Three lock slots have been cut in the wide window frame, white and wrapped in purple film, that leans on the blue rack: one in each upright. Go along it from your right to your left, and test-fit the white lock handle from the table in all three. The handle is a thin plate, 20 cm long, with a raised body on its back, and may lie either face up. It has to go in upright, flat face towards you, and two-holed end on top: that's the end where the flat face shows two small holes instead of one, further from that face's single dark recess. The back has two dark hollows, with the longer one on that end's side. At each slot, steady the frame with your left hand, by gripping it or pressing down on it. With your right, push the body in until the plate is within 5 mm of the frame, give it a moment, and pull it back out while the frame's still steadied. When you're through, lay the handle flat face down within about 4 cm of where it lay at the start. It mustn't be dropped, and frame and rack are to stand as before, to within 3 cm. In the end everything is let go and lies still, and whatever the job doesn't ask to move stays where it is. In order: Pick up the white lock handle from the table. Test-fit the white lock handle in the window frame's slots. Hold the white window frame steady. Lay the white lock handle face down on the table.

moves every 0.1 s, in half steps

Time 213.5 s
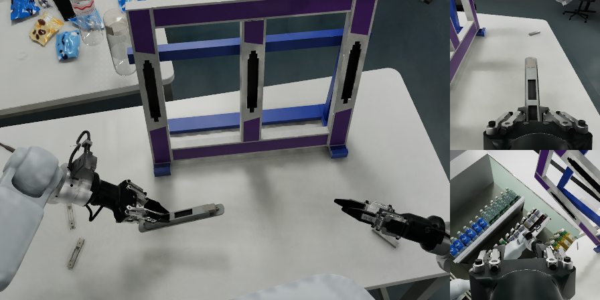C558 R552728364405475521497572569052e645681293 L471769374576565496505487401020e395708289

L453556528522520540490
R502502501 L455566527521516535490e507468525
L470570517512508522490e508484517
L482566505503504511490
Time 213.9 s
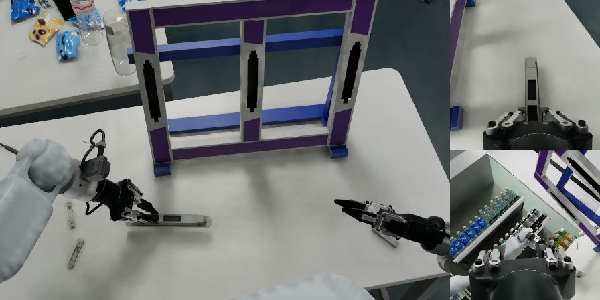C558 R552729363405476521497572569052e645681293 L464781378561580498497499400020e397703293

L491550502
L496534501
L495516503
L498508501
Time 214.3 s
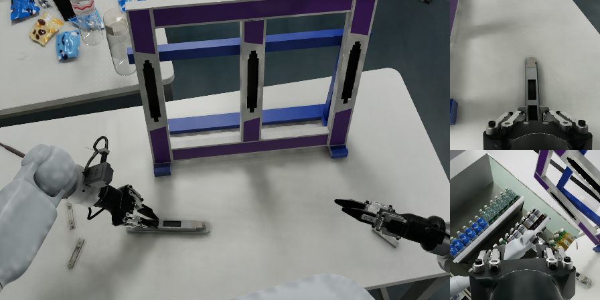C558 R552729363405476521497572569052e645681293 L464787378560580497496499400020e398705294

L498504501
L498504501
L497504503
L498504501
hold
L498506499
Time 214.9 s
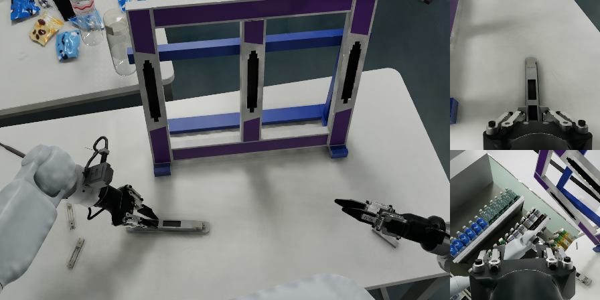C558 R552729364405476521497572569052e645681293 L463787378560580497497499400020e398705294

L498510499
L498512499
L499512502
L500500500
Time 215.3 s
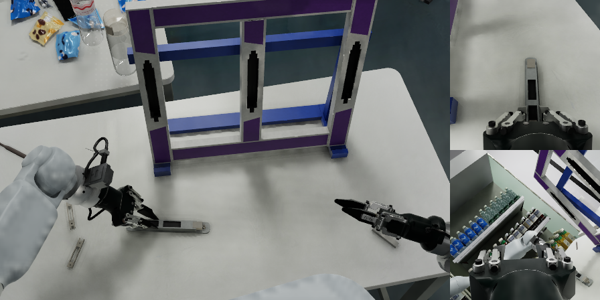C558 R552729364405476521497572569052e645681293 L463788379560580497496500400020e398706294

L500500500
hold
hold
L500500500500500500529
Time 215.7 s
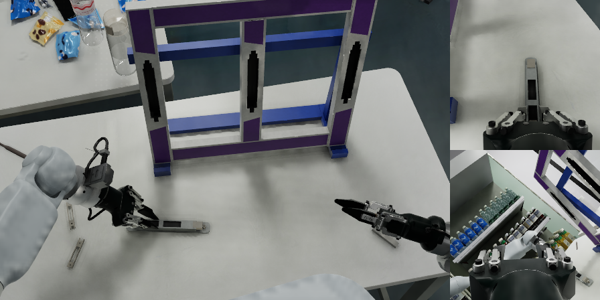C558 R552729364405476521497572569052e645681293 L463788379560580497497499400022e398706294

L500500500500500500529
L500500500500500500524
L500500500500500500507
hold
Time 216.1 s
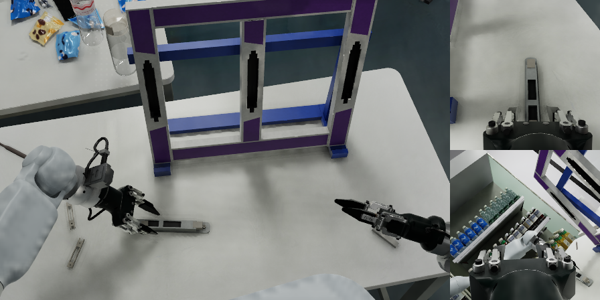C558 R552729364405476521497572569052e645681293 L463788379560580497497499400048e398705294

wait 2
L492488500
L485476500
L472442503
L468414503
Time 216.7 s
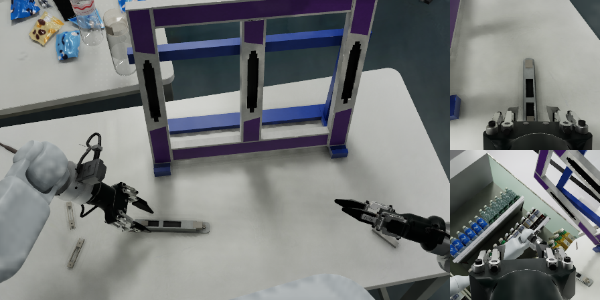C558 R552729364405476521497572569052e645681293 L460784378559580496496498400048e397703293

L469408508
L476420506e483448495
L484446504e488454499
L485468500
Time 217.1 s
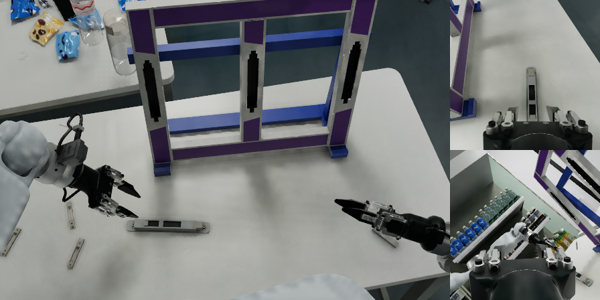C558 R552729364405476521497572569052e645681293 L455768379560580498497500400048e394694292

L495486496
L498494499
hold
hold
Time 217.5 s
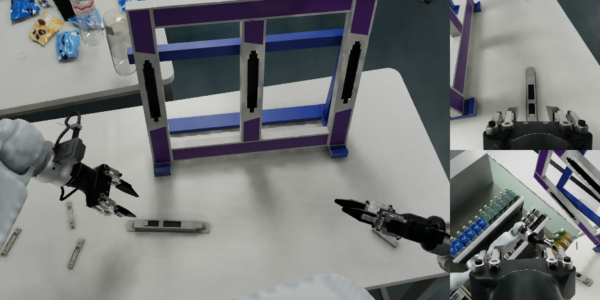C558 R552729364405476521497572569052e645681293 L454766379560580498497499400048e393693292

hold
hold
hold
hold
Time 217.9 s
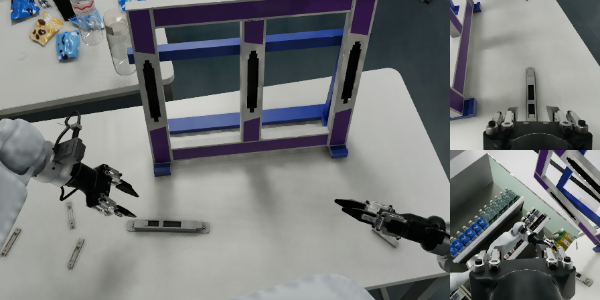C558 R552729364405476521497572569052e645681293 L454766379560580497497499400048e393693292

hold
hold
hold
hold
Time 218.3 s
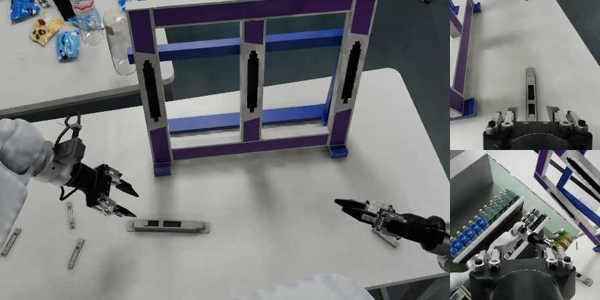C558 R552729364405476521497572569052e645681293 L454766379560580497497499400048e393693292

hold
hold
hold
